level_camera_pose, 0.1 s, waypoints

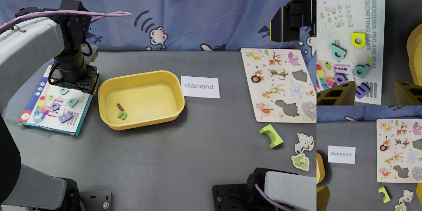R 290 315 313, -2 88 47, 100 0 4, 94. L -196 523 307, -15 98 9, 97 16 -17, 43. Camera 625, 3 90 44, 100 -3 0
R572579328498588547600500504094 L451631327485598509597516483043

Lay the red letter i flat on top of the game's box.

L460629326484596521597511524044
